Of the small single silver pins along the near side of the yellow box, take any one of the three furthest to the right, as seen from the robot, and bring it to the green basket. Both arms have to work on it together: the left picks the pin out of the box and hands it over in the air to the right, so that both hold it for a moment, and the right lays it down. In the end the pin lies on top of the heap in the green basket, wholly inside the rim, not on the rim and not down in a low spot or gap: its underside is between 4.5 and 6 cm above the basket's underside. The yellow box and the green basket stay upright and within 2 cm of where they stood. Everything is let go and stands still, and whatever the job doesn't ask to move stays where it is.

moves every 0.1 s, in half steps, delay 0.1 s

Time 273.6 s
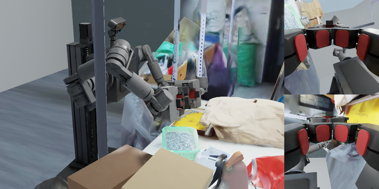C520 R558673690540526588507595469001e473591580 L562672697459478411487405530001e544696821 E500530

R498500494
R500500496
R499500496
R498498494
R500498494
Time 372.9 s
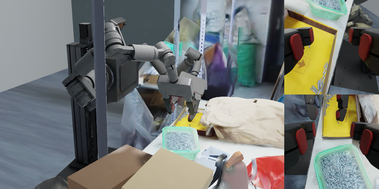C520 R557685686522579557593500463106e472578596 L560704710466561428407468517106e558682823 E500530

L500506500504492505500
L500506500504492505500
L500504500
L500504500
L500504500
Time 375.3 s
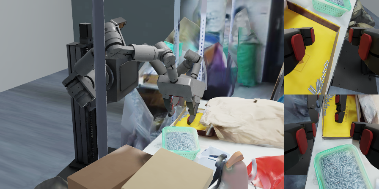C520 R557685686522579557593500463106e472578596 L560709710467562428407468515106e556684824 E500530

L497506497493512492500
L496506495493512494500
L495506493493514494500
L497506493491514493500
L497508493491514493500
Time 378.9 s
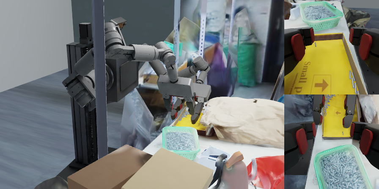C520 R557685687522579557593500463106e472578596 L563707702459546421411501546106e554687820 E500530

L493508492508496505500
L493506494506496504500
L496504495504496505500
L496504495504498505500
L496504495506498504500
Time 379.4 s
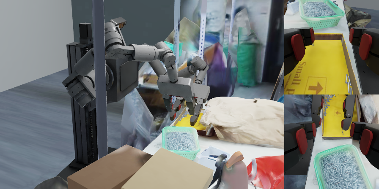C520 R557685686522579557593500463106e472578596 L561708700460548422410495543106e554687819 E500530

L496504495506496504500
L497504497505496502500
L497504497
L497502497503498503500
L497502497
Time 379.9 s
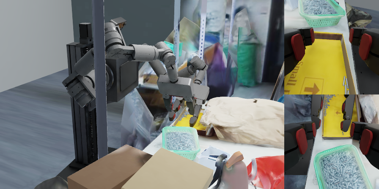C520 R557685686522579557593500463106e472578596 L560709699461550423409491541106e555687818 E500530

L497504497503498503500
hold
hold
L500504500
L500506500
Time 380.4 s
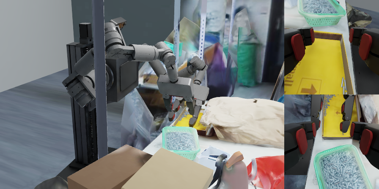C520 R557685686522579557593500463106e472578596 L560709699461551423409489540106e554687818 E500530

L500506500
L500504500
L500504500
L500506500
L500504500
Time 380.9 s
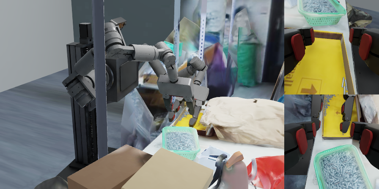C520 R557685686522579557593500463106e472578596 L560711699461551423409489540106e554688818 E500530

hold
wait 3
L506502498
L509504496
L506506498
L502506499
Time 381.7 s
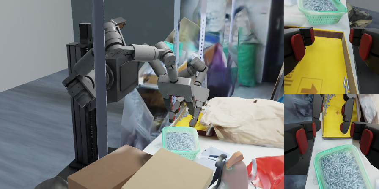C520 R557685686522579557593500463106e472578596 L561712698460551423409489539106e554688817 E500530

L500508500
L499508498
L500506500499504498500
L500506504499506496500
L498504507496508495500
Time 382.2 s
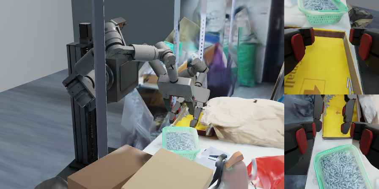C520 R557685686522579557593500463106e472578596 L561713698460550424410491542106e555687817 E500530

L497504508496510495500
L494506507496512495500
L493506509496512495500
L493506509495512493500
L493508509495512493500
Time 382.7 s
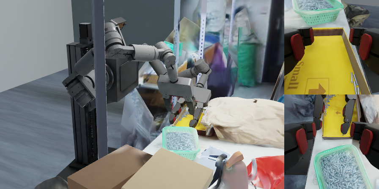C520 R557685687522579557593500463106e472578596 L560714700455549426414499551106e556685816 E500530

L494506507496510495500
L496506506497510497500
L496506506497508497500
L498504505499508496500
L500502504
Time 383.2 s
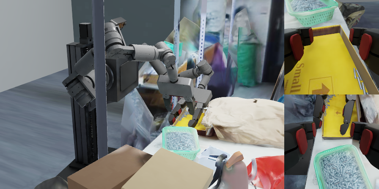C520 R557685687522579557593500463106e472578596 L559715701451549428419506559106e558684815 E500530

L499498503
L499492503
L498486501
L501480504499496503500
L507474506496492501500
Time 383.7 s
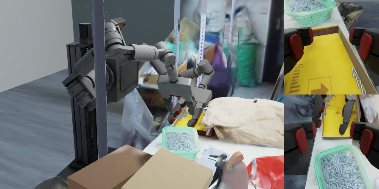C520 R557685686522579557593500463106e472578596 L559713702450549428419504559106e558683815 E500530

L509470507496492501500
L512478504497490503500
L516480498495486504500
L518480497493486505500
L513486499494490502500
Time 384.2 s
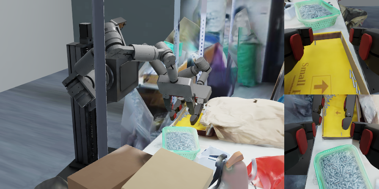C520 R557685686522579557593500463106e472578596 L562707702457544421413504550106e556686819 E500530

L506494500
hold
hold
hold
L500500496490496506500
L499502492478492510500
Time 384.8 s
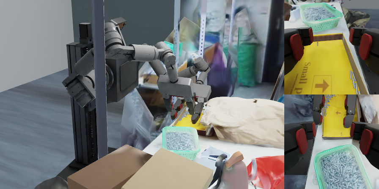C520 R557685686522579557593500463106e472578596 L563706701459540418412505547106e552689820 E500530

L503506490473490513500
L506506489473490513500
L514506486478490510500
L520506484484492508500
L518506485487496505500
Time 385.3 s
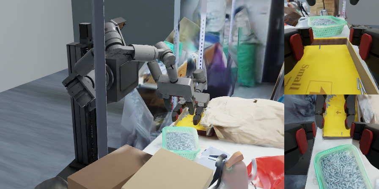C520 R557685686522579557593500463106e472578596 L566707699463519409408506538106e543697820 E500530

L517504487493498503500
L517504487495498504500
L517502487
L515504488496498501500
L512502491
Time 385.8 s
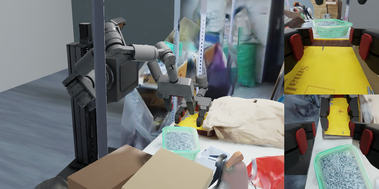C520 R557685687522579557593500463106e472578596 L570709696465514408407506537106e543697818 E500530

L508506493
L507510495501498502500
L507512495
L506510493
L504510494501498502500
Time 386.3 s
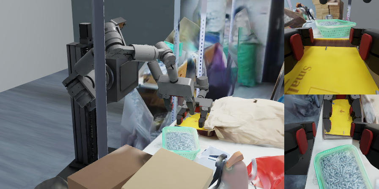C520 R557685687522579557593500463106e472578596 L572710694466512407407506535106e544696816 E500530

L505510496
L503510497
L503510497501498497500
L504508499
L502508499
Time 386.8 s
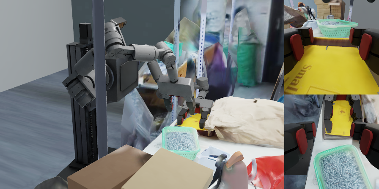C520 R557685687522579557593500464106e472578596 L573710693467512406406504533106e543696816 E500530

L500510500
L502512499
L502512499
L499512498
L499512498
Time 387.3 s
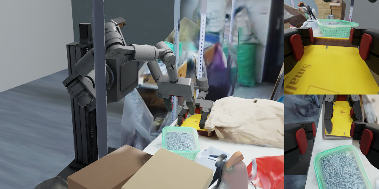C520 R557685687522579557593500464106e472578596 L573711692468511406406503533106e543697815 E500530

L500500500500500500500
B500500500
L499494503
L499494503
hold
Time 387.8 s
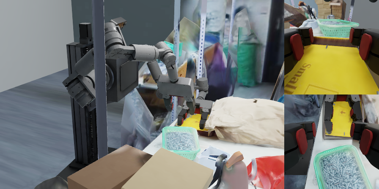C520 R557685687522579557593500464106e472578596 L573711693468512406406503533106e543697816 E500530

hold
hold
L500490500
L500480500
L500476500
L500478500
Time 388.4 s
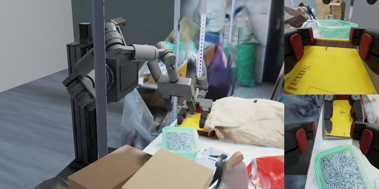C520 R557685687522579557593500464106e472578596 L573708693468512406406503533106e543696816 E500530

L490482508504504499500
L482484513509508496500
L480486514511510494500
L480486514511512494500
L485490510507508495500
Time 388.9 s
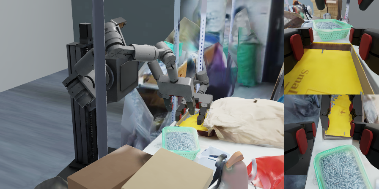C520 R557685687522579557593500464106e472578596 L568705696462520410408504540106e546694818 E500530

L488492513509506495500
L486494518512508493500
L483494523516508492500
L486492518512506493500
L491496521513506495500
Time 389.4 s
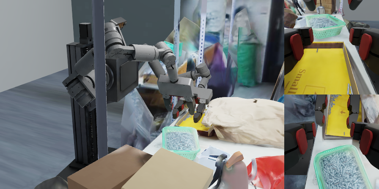C520 R557685687522579557593500464106e472578596 L565702700458531415411505546106e552689819 E500530

L495496526514506492500
L496494529514506492500
L496496529514506492500
L498498518509504495500
L498496518507502495500
